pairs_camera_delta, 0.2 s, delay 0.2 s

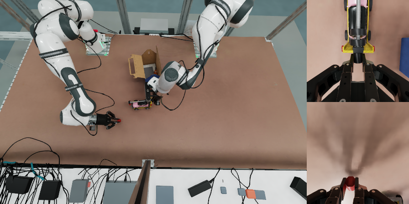R -272 143 906, 63 18 75, -11 -94 32, 20. L 3 -15 880, -24 32 92, -12 -95 30, 20. Camera 932, 1 -32 -95

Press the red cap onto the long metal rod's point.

R: position x=+8 y=-61 z=-22 rotation rx=+0.1 ry=+0.0 rz=+0.1 grip=-20 | L: position x=+0 y=+0 z=+0 rotation rx=+0.0 ry=+0.0 rz=+0.0 grip=-20
